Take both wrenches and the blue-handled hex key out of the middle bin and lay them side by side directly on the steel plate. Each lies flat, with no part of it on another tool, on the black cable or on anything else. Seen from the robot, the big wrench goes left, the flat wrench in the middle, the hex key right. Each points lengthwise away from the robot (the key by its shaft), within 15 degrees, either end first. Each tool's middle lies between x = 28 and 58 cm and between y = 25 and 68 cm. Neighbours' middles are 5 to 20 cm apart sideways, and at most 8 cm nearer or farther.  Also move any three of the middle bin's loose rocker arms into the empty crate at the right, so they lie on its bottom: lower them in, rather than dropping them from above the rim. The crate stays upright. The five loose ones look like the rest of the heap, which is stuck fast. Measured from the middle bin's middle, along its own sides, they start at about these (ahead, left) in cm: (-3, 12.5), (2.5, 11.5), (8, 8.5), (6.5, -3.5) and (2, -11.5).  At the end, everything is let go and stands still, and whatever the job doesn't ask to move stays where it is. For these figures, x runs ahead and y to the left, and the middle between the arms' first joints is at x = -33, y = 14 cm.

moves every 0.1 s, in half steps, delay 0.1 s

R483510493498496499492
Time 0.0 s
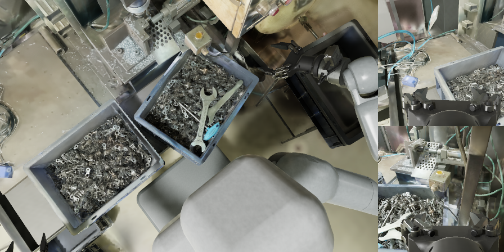C579 R563739356431559541551500586090e646705239 L386737218478558579597502525090e471707108

R466522487497490498492
R431542473494480494478e519448544
R408556465494474491481e523434569
R393572455490468486472
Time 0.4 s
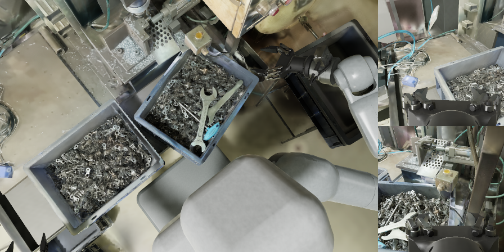C579 R552746353429562533542500591070e648701247 L386737218478558579597502525090e471707108

R387572460492468487481
R383572469495468487472
R382574471496466485481e488460661
R384570482498468484488e473458672
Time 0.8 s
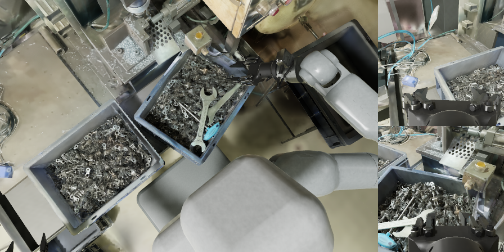C579 R531760348430569517523500597039e648695270 L386737218478558579597502525090e471707108

R391576487500468483500
R415558493501476488500
R439542497501482491500
R471520500501492496500
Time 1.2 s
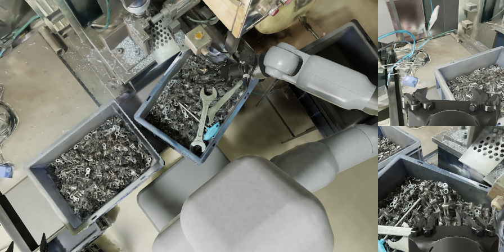C579 R514771347434575506507498600036e642691295 L386737218478558579597502525090e471707108

R488508499
R500504500
R501504498
R501504498
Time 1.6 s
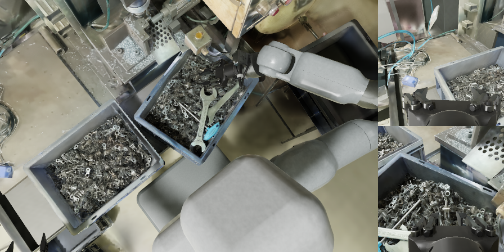C579 R513771347435576506506497600036e640691299 L386737218478558579597502525090e471707108

hold
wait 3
R488518499499500497500
R477534502499500494500
R457562500498498492500
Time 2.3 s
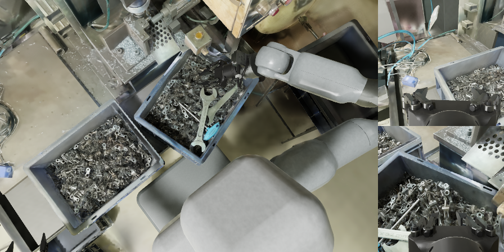C579 R511775348436577506507498600036e637690304 L386737218478558579597502525090e471707108

R442580500498498489500
R451568494498496492500
R464546493498496496500
R481528497
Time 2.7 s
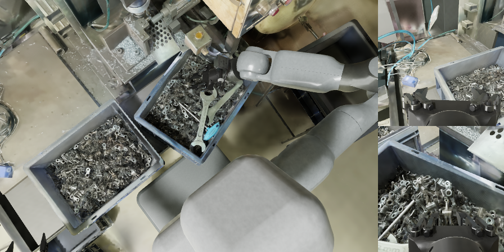C579 R502787348440580505506498600036e629690316 L386737218478558579597502525090e471707108

R487518498
R493508500500498500464
R497502501500500500464
R500500500500500500475
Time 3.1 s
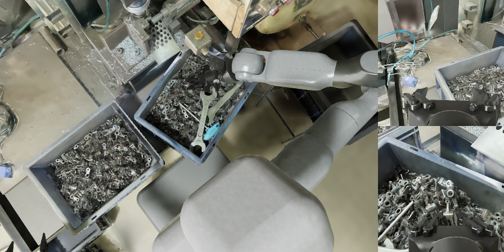C579 R501789348440580505506499600022e626690319 L386737218478558579597502525090e471707108

R500500500500500500479
R506482499501500503479
R513464499501500506479
R525428502502500511490
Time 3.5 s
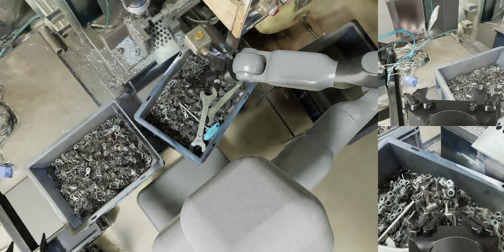C579 R502787347440580504506499600022e629690315 L386737218478558579597502525090e471707108

R535402505502500516490
R532412510503502514490
R525434512505504511490
R510464507504502505490
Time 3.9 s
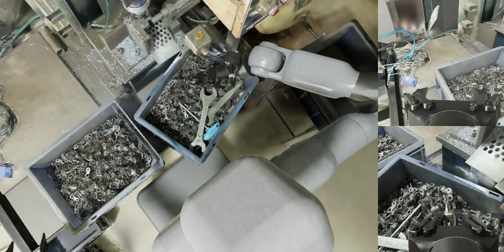C579 R508772347433574504505499600022e637690305 L386737218478558579597502525090e471707108

R504484505
R499494502
R499494502
R499494502
R499494502
R499496502
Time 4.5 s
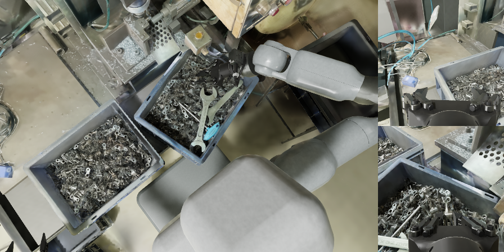C579 R509771348433574505506498600022e639691302 L386737218478558579597502525090e471707108

hold
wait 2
R512498496496510502490 L511506519500502500500
R524496492494518506490 L522510539498506499500
R553496485488534507490 L550518577497512498488e461464498
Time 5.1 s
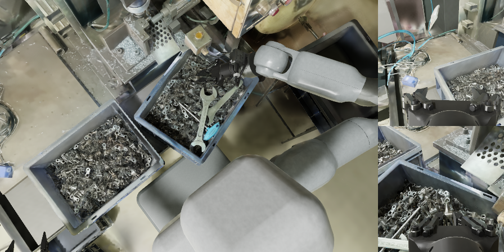C579 R509770348432573507510499600022e640691298 L387737220479558579597502525090e470706108

R574496480484546509490 L563524600496514499488e440454500
R591496477486554510490 L583536609492516497483
R598496479489556509490e535470348 L588536610492516497490
R607498481487556508490e520456345 L594532611494516498487e401468525
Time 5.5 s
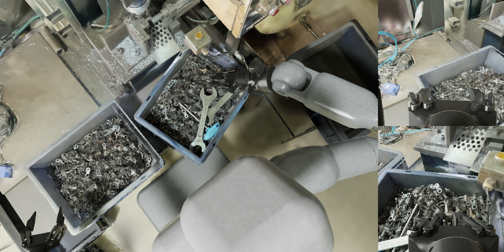C579 R525767345432568526545510589022e648690273 L400744242486561578599502516071e455700110

R619502484488556507490 L597530606494516498491e388456538
R627498491489558505490 L604536597491516499488
R631500492489560502490 L606536593491516499492
R636500498490558501490e470448373 L611534589493516500490
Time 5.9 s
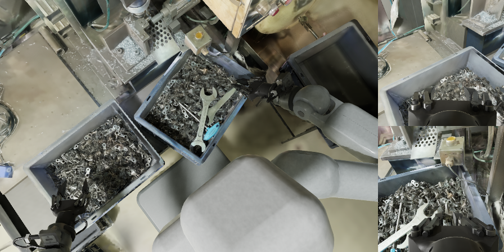C579 R548766343444569546574518564022e648683244 L418750263493565576600502507058e431694122

R641500501488558499490e465440394 L610532587492516502493
R653504506486556495490 L617532581492514502483
R649500511487552494490 L616530578491514503486
R652500518486550493490e480452472 L623534568491514503491
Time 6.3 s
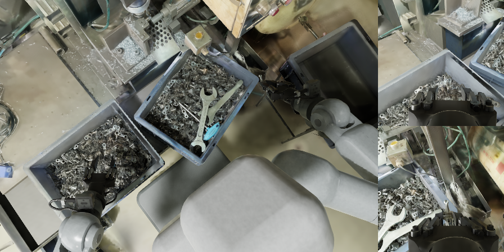C579 R576766344465574558593521530022e643675227 L440756281498569572600504499040e406689150

R650500521484548492490e489440502 L619534566492512504500
R652504521481544489490 L624534559491512503500
R647502522480542491490 L623530561492512504500
R646500526481542492490e501442549 L624528559492510504500
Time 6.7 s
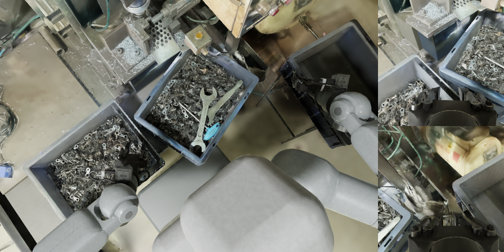C579 R601766348485581556598519499022e641667226 L461761292501573569599507492039e393687188

R644500527480540494490e501430563 L626530556491510506500
R646518524476540493490 L628528553493510507500
R641530527477538494490 L626526549493508507500
R612564527477530499490e516480612 L624526545494506506500e602498667
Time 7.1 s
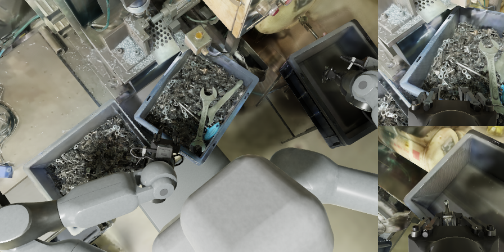C579 R633769353504590544593513465022e642659241 L490768304501578563598511484039e404691235

R592592528476524500490e515492631 L622524544496506507500e616486650
R559592516477512499490 L586520534496504509500
R534572511484506499490 L561514524497502505500
R511540502493502500490 L529506515
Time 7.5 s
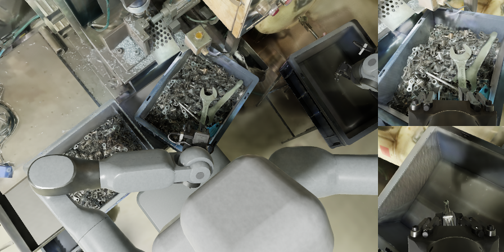C579 R646784358508595531588508453022e645658258 L509772310500580561597515481039e420691258

R504518498e498496521 L510502507e512488511
R504506498e497492512 Le504484505
R502504497
hold
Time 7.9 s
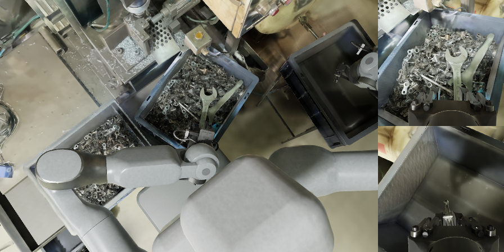C579 R646786358508595531588507453022e645659262 L511772311500580561597515481039e424691261

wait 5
R500524500 L506516506
R500550500 L509532511
R498594496 L515560520
R498622496 L520576528
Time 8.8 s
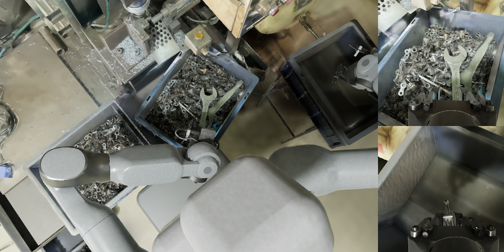C579 R647794359509594531588507452022e645662267 L513778313500579561597515480039e426695262

R493606493 L515564520
R492576494 L509542511
R496544499 L506522506
R497528498 L504516505
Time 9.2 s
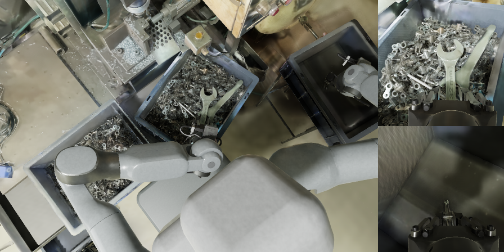C579 R647811358509595530588507452022e646668275 L515788317500580560597515481039e428704262

R498512499498500499514 L503508502498500499461
R498506499498500499514 L502504501498500499461
R498502499500500500512 L502500501500498500473
L502500501500498500480
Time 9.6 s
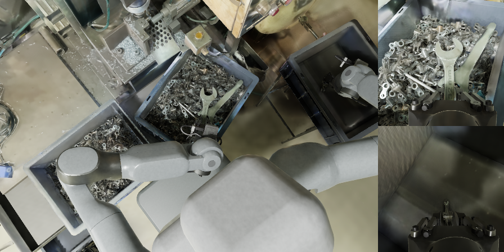C579 R647812358509595530588506452033e646669276 L515789317500580560597515481021e429706262

R497474498 L501478506500500500480
R495448497 L502456511500500500480
R497402498 L502414526
R498370496 L504386534
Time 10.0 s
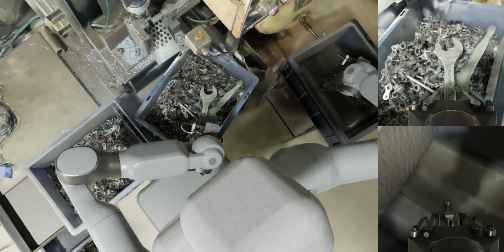C579 R645803357509595529588506453034e646665271 L515782318499582558597515481021e428705262

R502382501 L506394533
R504410501 L506422523
R502456497 L505462511e499490502
R501484498e494482498 L503484507e499490502
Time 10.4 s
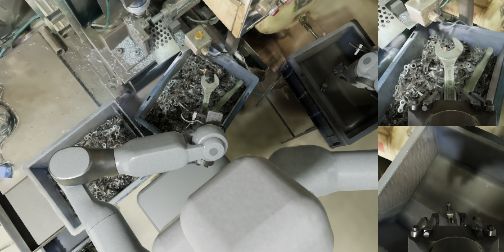C579 R646785357509595530588507452034e645658262 L516767322499580559597515481021e428701263

R499500497e495488504 L501496503e499486502
L498494503e499486502
L498494503e499486502
L499494504
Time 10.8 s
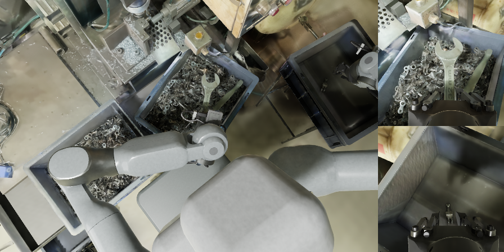C579 R646785357509595530588506452034e644657262 L516767322500581559597514481021e428701263

L501496503
Le499488502
Le499486502
Le499486502
